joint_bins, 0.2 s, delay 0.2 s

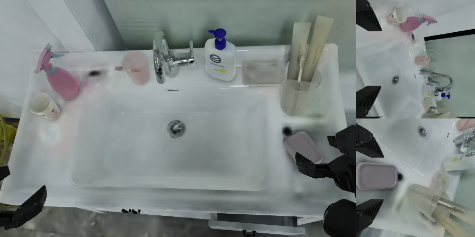R joints 8 -16 8 -148 57 89 79, 386 -224 72, 56 31 -77, 48 -88 0, 88. L joints 37 25 80 -147 26 66 -72, 269 447 226, 75 -30 -59, -37 -93 1, 108. Camera 148 6 869, 37 15 -92, 5 -99 -14

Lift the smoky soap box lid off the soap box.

130 134 126 131 125 120 123 207 128 128 128 128 128 128 128 255
